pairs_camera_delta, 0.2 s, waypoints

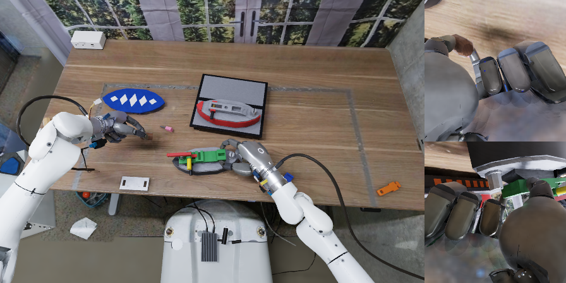R 38 49 841, -69 12 72, -12 96 -27, 37, tips -69 -141 228, -69 -190 229, -31 -144 132, -12 -150 119, 3 -158 114. L -229 -19 837, 65 55 52, -44 -29 85, 23, tips -65 148 220, -65 181 221, -29 146 128, -12 151 120, 5 160 111. Camera 855, -2 -42 -91

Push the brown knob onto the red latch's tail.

R: position x=+2 y=-1 z=+0 grip=-36 ring ring_x=+0 ring_y=+0 ring_z=+0 | L: position x=+16 y=+25 z=-28 rotation rx=+3.0 ry=+12.9 rz=-5.6 grip=-23 ring ring_x=+0 ring_y=+0 ring_z=+0
